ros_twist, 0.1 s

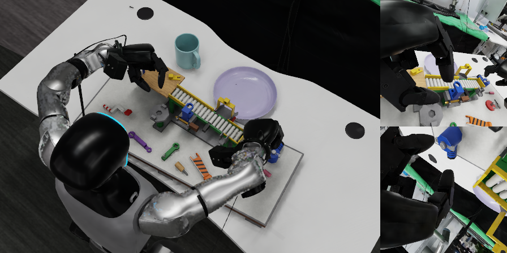R 392 -181 118, 28 -27 -92, 79 62 6, 42, tips -11 58 132, -10 110 130, -48 45 62. L 331 130 224, -24 -57 -79, -65 69 -31, 24, tips 5 -74 130, 7 -101 130, -40 -46 63. Camera -286 -384 1383, 42 27 -86, 55 -84 0

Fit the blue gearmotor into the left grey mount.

right_twist: {linear: {x: 0.004, y: -0.031, z: -0.042}, angular: {x: -0.14, y: 0.00, z: 0.15}}
right_gripper: {position: 0.049}
right_thumb: {thumb_x: -0.002, thumb_y: -0.011, thumb_z: 0.001}
right_index: {index_x: -0.003, index_y: 0.010, index_z: 0.001}
right_middle: {middle_x: 0.000, middle_y: 0.000, middle_z: 0.000}
left_twist: {linear: {x: 0.000, y: 0.000, z: 0.000}, angular: {x: 0.00, y: 0.00, z: 0.00}}
left_gripper: {position: 0.022}
left_thumb: {thumb_x: 0.000, thumb_y: 0.000, thumb_z: 0.000}
left_index: {index_x: 0.000, index_y: 0.000, index_z: 0.000}
left_middle: {middle_x: 0.000, middle_y: 0.000, middle_z: 0.000}
